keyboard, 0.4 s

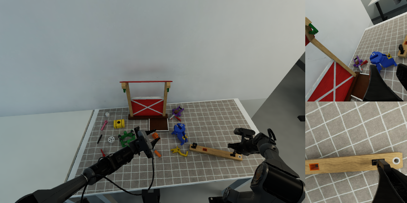R 451 799 358, 5 97 25, 97 1 -23, 8. L 10 648 368, 74 23 63, 44 54 -72, 34. Camera 889, 0 75 67, 100 0 0

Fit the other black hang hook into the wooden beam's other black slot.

R> a1 f5 x8 L> d1 x1
